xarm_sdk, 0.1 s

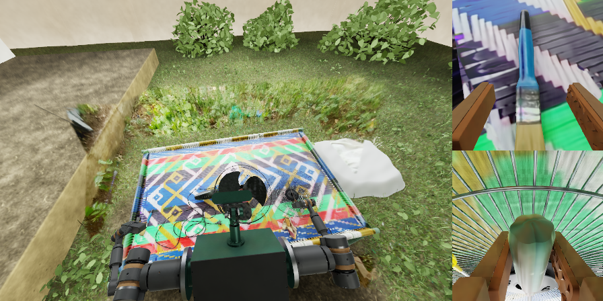R 477 -586 42, 34 -1 -94, 0 100 -1, 20. L 449 695 74, 62 -18 -76, -26 -97 1, 45. Camera -115 33 1442, 68 -3 -73, -8 -100 -3
right.set_servo_cartesian([477.1, -585.6, 42.3, -179.6, 20.1, -179.8])
right.set_gripper_position(233)
left.set_servo_cartesian([449.4, 694.7, 74.2, 179.0, -40.2, -14.3])
left.set_gripper_position(527)

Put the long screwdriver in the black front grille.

right.set_servo_cartesian([477.2, -585.7, 40.2, -179.5, 19.9, -179.7])
right.set_gripper_position(0)
left.set_servo_cartesian([450.6, 696.7, 74.2, 179.0, -40.2, -14.3])
left.set_gripper_position(534)
